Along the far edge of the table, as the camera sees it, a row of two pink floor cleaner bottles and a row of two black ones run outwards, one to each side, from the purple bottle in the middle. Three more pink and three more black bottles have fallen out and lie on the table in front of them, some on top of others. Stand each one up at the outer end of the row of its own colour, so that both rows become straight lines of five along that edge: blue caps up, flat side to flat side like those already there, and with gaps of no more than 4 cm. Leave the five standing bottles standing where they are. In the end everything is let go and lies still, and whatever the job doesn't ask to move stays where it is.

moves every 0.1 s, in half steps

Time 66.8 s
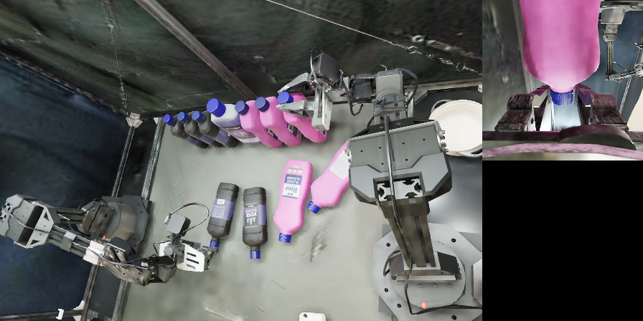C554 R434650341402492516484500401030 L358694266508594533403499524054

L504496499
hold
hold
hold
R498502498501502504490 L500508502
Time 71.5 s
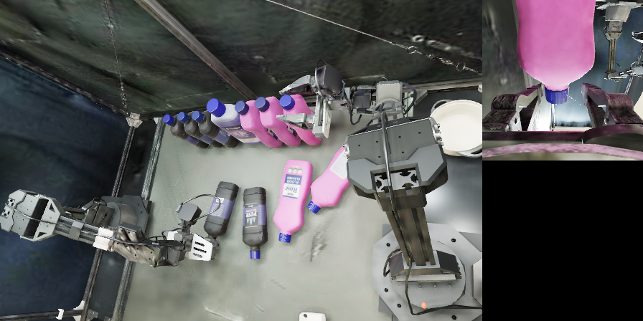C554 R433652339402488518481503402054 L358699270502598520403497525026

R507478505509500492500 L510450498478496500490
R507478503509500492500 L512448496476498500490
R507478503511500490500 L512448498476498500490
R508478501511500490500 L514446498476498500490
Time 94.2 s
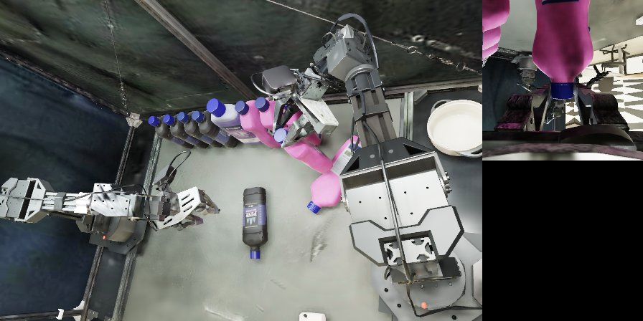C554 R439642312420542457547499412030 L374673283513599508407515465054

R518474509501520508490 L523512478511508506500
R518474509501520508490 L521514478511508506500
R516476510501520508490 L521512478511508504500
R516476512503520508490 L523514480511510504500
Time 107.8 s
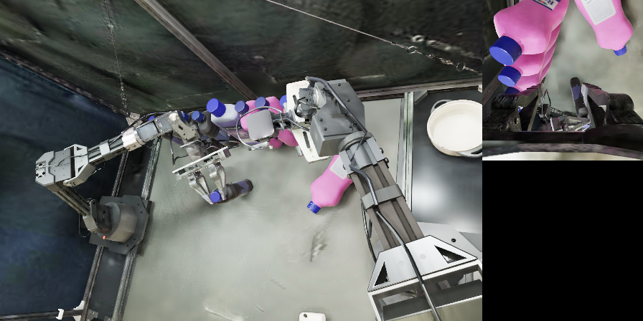C554 R444653317445582515513526404054 L387663290521558421404495471025

R490506491504494489500 L481456517488488488490
R492510491504494489500 L480454513488488488490
R492510491502494489500 L480454513490488487490
R492510489502494489500 L480454513490488487490
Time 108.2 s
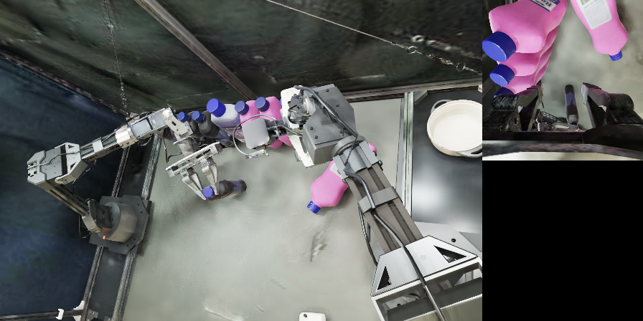C554 R444655315450586514517526405054 L382662293526553419406494466025

R492510489502494489500 L480454513492488487490
R492510489502494489500 L480454513492488485490
R492512489502494489500 L480456513492488485490
R492512489502494489500 L480456513492488487490
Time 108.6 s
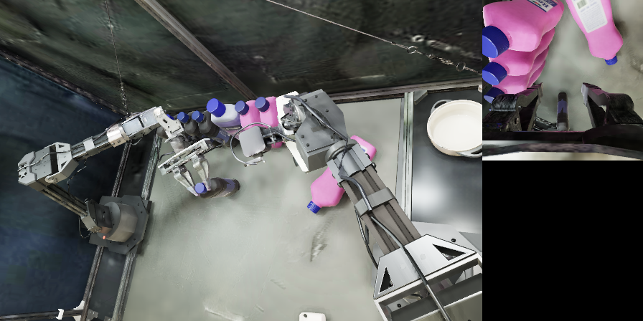C554 R443656314455588514522526406054 L377660296532549419408495461025

R492512489502494489500 L478460514492486487490
R494514489501496492500 L478460516492486487490
R494514491501496492500 L478462516492486487490
R494516489500494490500 L480464515494486489490
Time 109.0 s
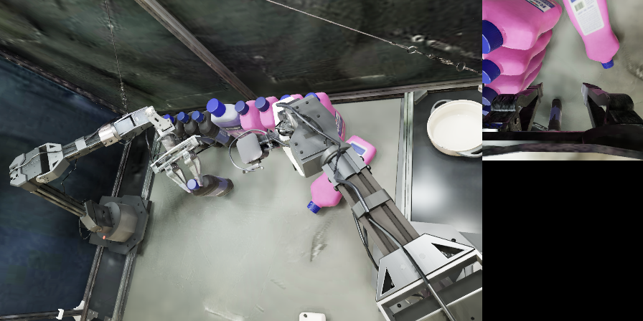C554 R443658312460590514525525407054 L372659299538546419411495455025

R494518489500494490500 L480466513494488489490
R492518487500494490500 L478466514494488489490
R494518489500494490500 L478466516494486487490
R494518489500494490500 L478468516494486489490
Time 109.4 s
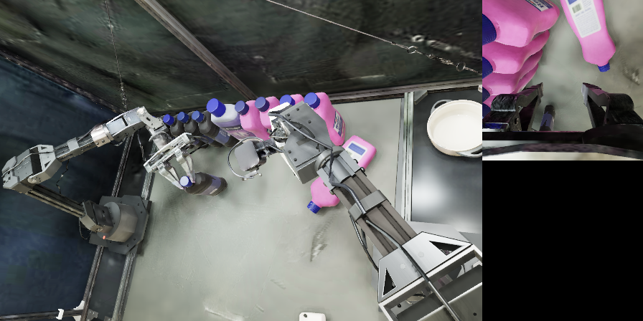C554 R442659310464592513529525408054 L366658301543543421413496450025

R494518489500494490500 L479470518494486489490
R492520489500494490500 L480472515496486488490
R492520489500494490500 L478472516496486490490
R494520489500496490500 L478472516496486490490
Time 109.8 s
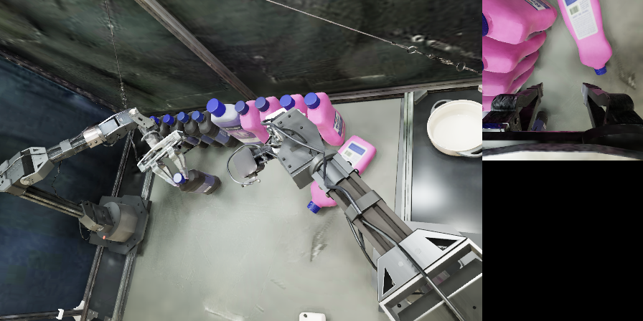C554 R441661309469594513533524409054 L361657304549541423417496445025

R494520489500494490500 L478474516496488490490
R494520489500494490500 L478474516496488488490
R494520489500494490500 L479474518496486488490
R494520489500494490500 L479476518496486490490
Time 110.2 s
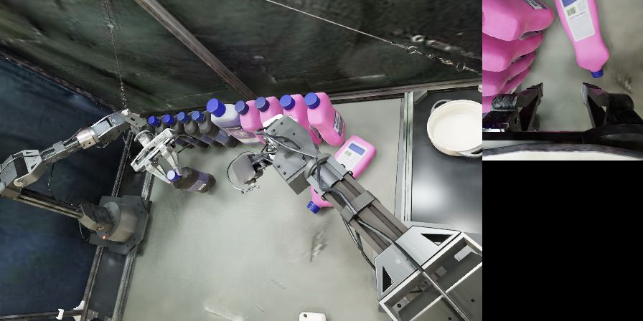C554 R441663307473595513536523410054 L356656307554540426420497440025

R496520490500494490500 L479478518497486492490
R496520488500494490500 L478478516497488492490
R494520489500494490500 L479478518496488490490
R494520489500494490500 L477478518496486490490
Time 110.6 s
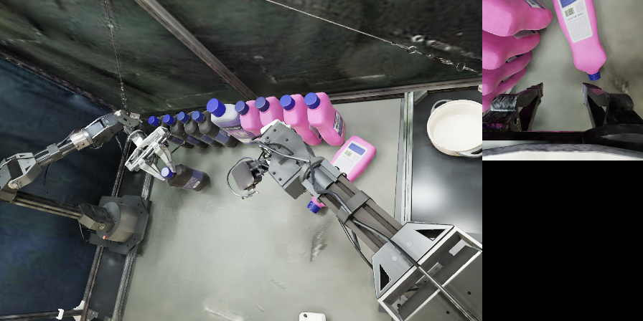C554 R440665305478597514539522411054 L351656309559539429424497435025

R496520488500494490500 L477480518496486490490
R496520490500494490500 L479480518497486492490
R496520488500494490500 L479482518497488492490
R496520488500494490500 L479482518499488492490
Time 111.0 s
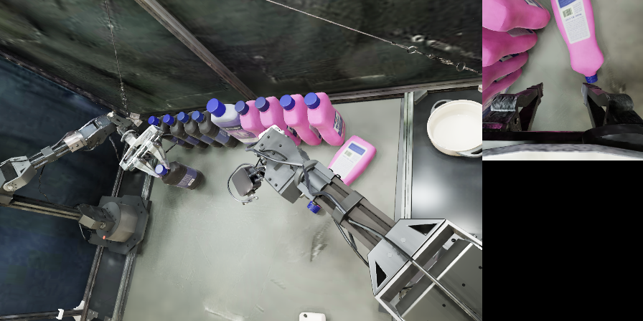C554 R440667304482597514542520412054 L346655312563538433428497431025

R494520489500494490500 L477484520499488492490
R496520490500494490500 L477486520499488492490
R496520488500494490500 L477484520499488494490
R496520488500494490500 L477486520499488494490
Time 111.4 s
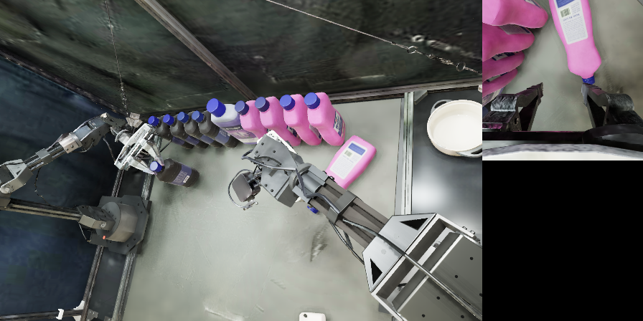C554 R439669303487598514545519413054 L341655315567538437432497426025

R496520488500494490500 L477486520499488494490
R496520488501492492500 L477488520499488494490
R496518488501494492500 L477488520499488494490
R496520488502494489500 L479488520499488494490
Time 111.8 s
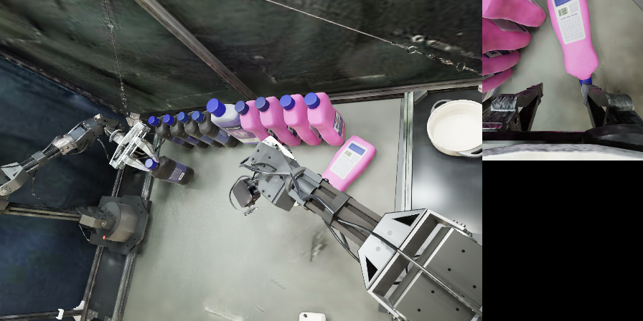C554 R439671301490598514548517414054 L336655319571538441437497422025

R494520489502494489500 L479488522499488494490
R494520489500492490500 L480488524499488492490
R496518490501492492500 L477490522499488492490
R496518490503494491500 L478490524499488494490
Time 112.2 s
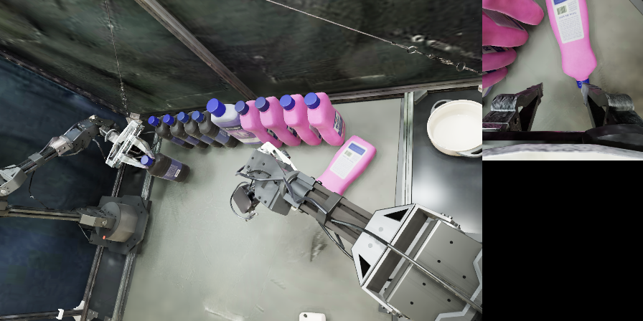C554 R438673300495599515551516415054 L331655322575537445442497419025

R496518490503494491500 L477490522499488494490
R496520488500492490500 L477490522499488494490
R496520488500494490500 L478490524499488494490
R498522488500494490500 L480490524499488494490
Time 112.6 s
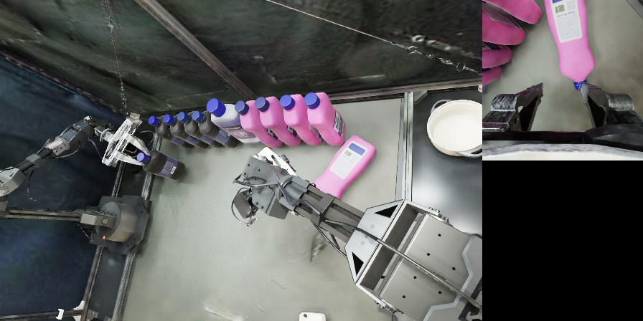C554 R438675298499599516554514417054 L327655326578538450447497415025

R496520488502492489500 L480490526499488494490
R498520488502492489500 L480492526499488494490
R498520488502492489500 L478492526499488494490
R498522488500494490500 L480492526499488494490
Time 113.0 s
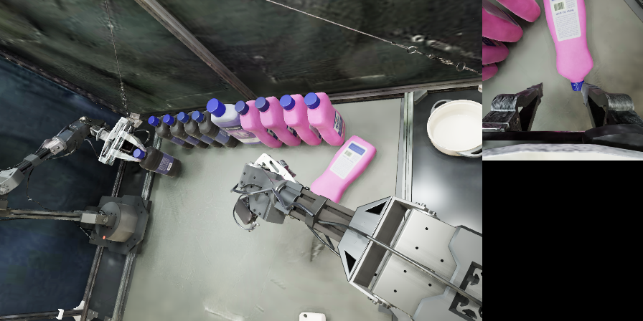C554 R437678297503599517557512418054 L322655329581538454452497412025

R496520488501494492500 L480492526499488494490
R498520490503492491500 L480492526501488494490
R498520490503492491500 L480494526501488494490
R496522488502492489500 L480494530499488494490
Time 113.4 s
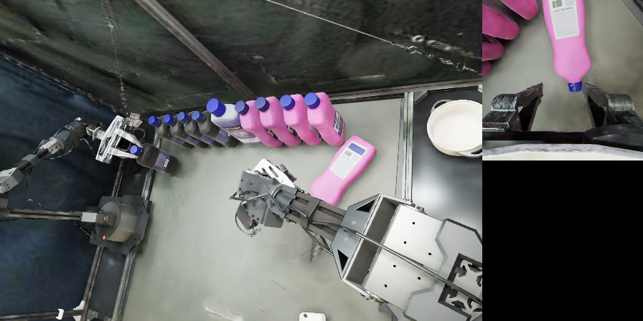C554 R437680295506598518559511420054 L318656333583538460457498410025

R496522488502492489500 L483492531499488494490
R496522488502492489500 L485494535499488494490
R498520488502492489500 L486494537499488494490
R500522488500492490500 L486494539501488494490
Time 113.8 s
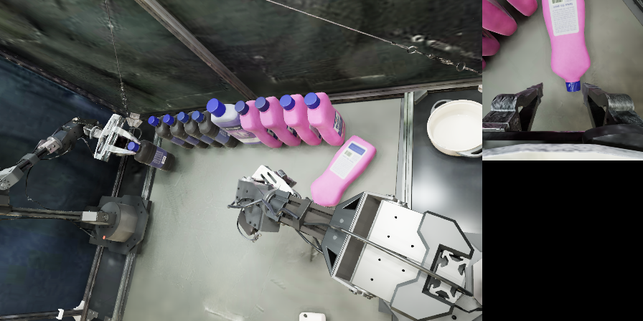C554 R436683294511598519562509422054 L315656337586538464463497407025

R498522488500492490500 L486494541501488494490
R498522488502492489500 L486494541501488494490
R498522486502492489500 L484494541501488494490
R498520488503490491500 L491494542501488494490
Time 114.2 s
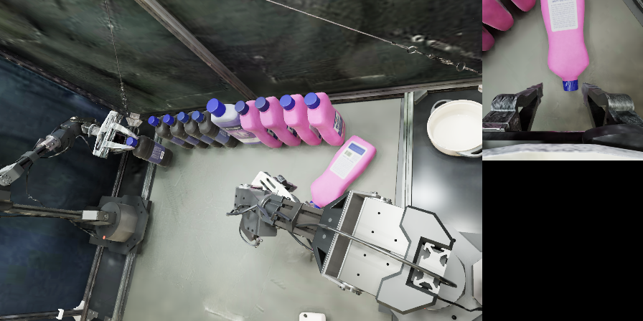C554 R435686292515597520564506424054 L312656342587538469468497405025

R498522488503490491500 L497494545501488494490
R500522488502492489500 L503492546501488494490
R498520488503492491500 L503492546501488494490
R500520490501492492500 L503492544499488494490
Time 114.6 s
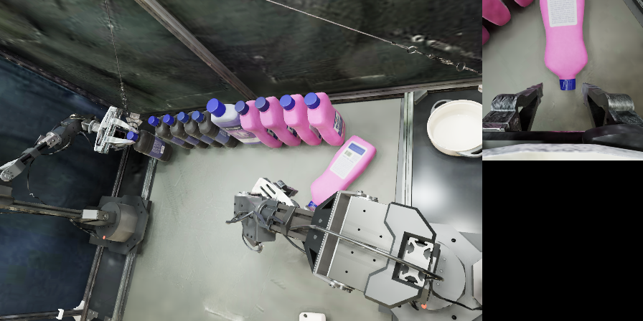C554 R435689290518596522567504426054 L311657348589538473472498404025

R499518492501492492500 L503492542499488494490
R499516492501494492500 L504492538501490494490
R499514492503494493500 L502492536501490494490
R499512492503492495500 L503492534501490494490
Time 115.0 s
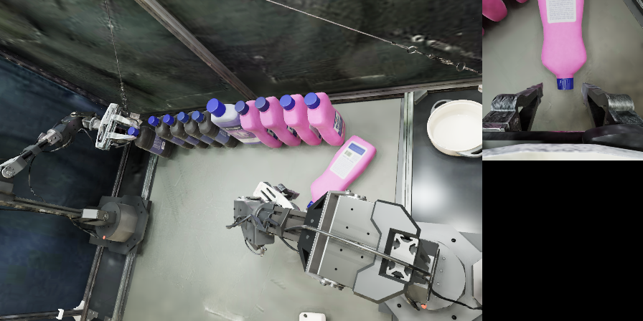C554 R435691289521595522568502427054 L311657352590538476475498403025

R499510492501492496500 L503490532501490494490
R501512494501494494500 L503490532501492494490
R499512496501494496500 L503490530499492494490
R499508496501496496500 L502490526499492494490
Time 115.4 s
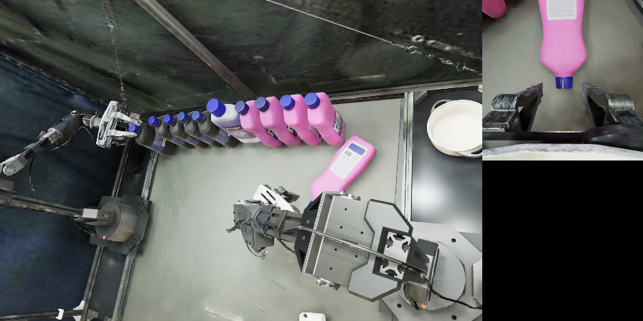C554 R435692288522595523569501428054 L311657354590537478477498403025

R499506496501494496500 L504490524501492494490
R499506496501494496500 L504492526501494496490
R499506496502494498500 L506490527501494494490
R499508496 L506490525501494494490
